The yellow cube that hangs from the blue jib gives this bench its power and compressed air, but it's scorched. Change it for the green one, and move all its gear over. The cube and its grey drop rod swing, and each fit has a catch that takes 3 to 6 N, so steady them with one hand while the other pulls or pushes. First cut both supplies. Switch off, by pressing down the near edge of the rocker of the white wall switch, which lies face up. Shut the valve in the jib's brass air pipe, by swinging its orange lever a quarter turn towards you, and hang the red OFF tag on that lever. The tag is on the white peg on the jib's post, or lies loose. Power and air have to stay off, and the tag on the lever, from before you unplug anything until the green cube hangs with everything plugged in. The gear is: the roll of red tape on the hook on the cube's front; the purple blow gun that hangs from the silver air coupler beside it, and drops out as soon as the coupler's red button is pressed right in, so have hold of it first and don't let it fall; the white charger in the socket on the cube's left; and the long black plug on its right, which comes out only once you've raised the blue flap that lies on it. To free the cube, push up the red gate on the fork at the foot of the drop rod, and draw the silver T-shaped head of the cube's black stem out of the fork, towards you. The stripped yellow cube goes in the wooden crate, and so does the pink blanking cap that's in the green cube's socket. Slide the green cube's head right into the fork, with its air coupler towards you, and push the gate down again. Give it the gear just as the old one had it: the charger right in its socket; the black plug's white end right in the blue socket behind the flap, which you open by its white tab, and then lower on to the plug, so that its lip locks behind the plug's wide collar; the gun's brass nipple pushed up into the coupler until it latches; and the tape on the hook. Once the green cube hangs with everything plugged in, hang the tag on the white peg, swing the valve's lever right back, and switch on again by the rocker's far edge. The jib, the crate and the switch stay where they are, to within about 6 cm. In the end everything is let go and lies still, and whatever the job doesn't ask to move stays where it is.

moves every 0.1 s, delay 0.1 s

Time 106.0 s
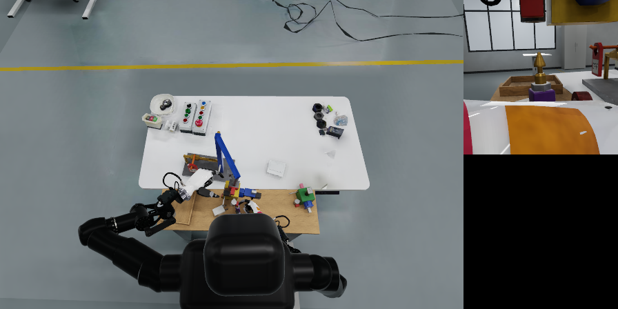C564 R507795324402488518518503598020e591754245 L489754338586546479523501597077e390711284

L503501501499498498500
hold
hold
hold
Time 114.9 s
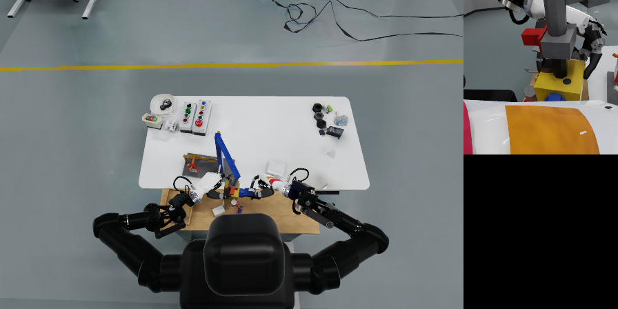C564 R521753332409534477480513597025e617718279 L498758336587545480522502598064e396719290

R502502502500501499505
R502502501
R502501501
R501500501
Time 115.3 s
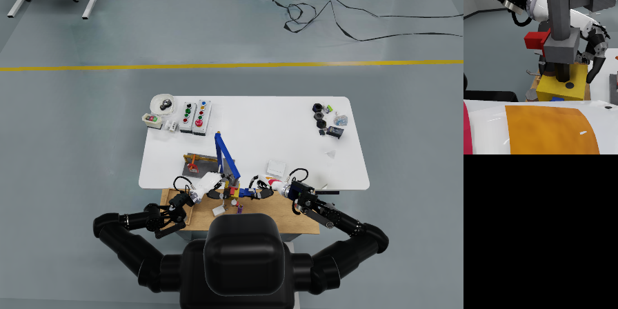C564 R522753332409534477481513597027e617717278 L498759336587545480522502598064e396719290

R512496504
R523492506
R531501506502503503507
R534512504504505507507e516481466
R537520501503506508500e513482465
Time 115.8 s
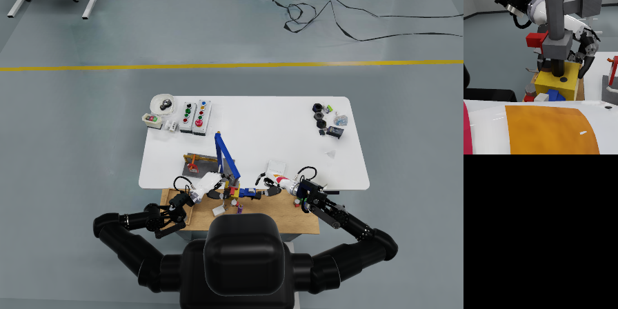C564 R531752335406528481482507598030e621713271 L498759336587545480522502598064e396719290

R526516499501504504500
R510523495499506502505
R501528493501508503505
R497530488499508504500
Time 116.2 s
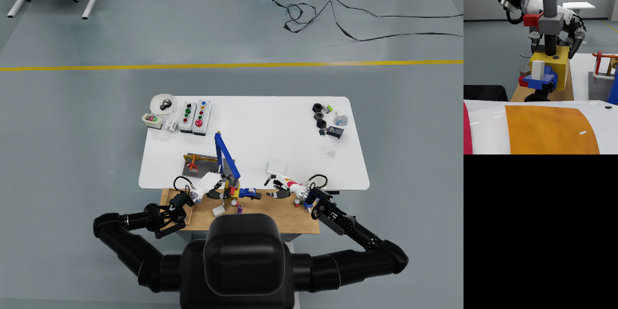C564 R538761334403524491491503600033e623712263 L498759336587545480522502598064e396719290

R497524490498506503500
R497515493499504502500
R493508496
R488504497
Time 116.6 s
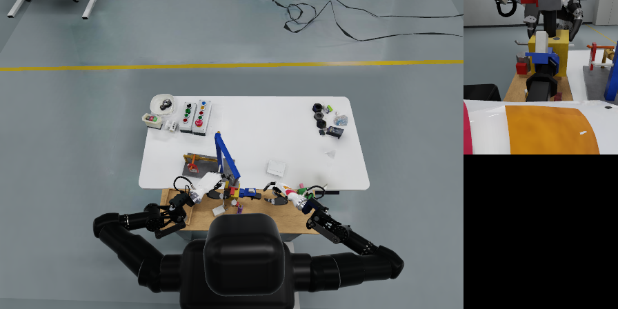C564 R537768332402522497498504600033e622717261 L498759336587545480522502598064e396719290

R488502498
R492500500
R494500500
R493501500
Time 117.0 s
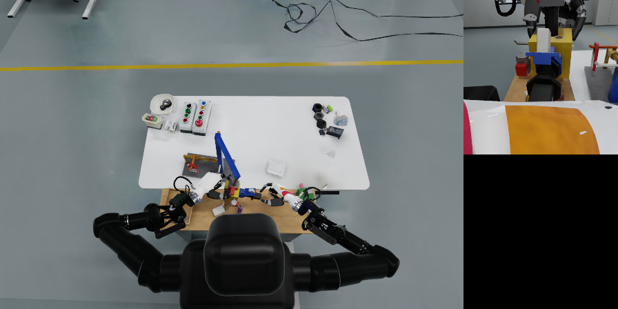C564 R534769332402521497498504600033e621720262 L498759336587545480522502598064e396719290

R492501499
R492500499
R492500499
R494500499
